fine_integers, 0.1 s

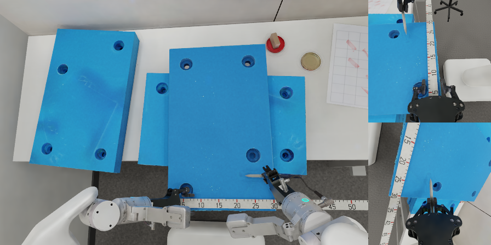R 449 -133 208, 37 19 -91, 83 38 42, 8. L 375 73 150, 0 -69 -73, -100 -1 0, 42. Camera 460 4 894, 19 11 -98, 0 -99 -11
44945,-13285,20777,15509,24227,5481,758,37522,7265,14961,17840,-17728,7100,4169

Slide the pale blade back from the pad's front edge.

46359,-16852,20444,17256,23039,6254,0,37607,7199,14318,17875,-17695,7118,4180
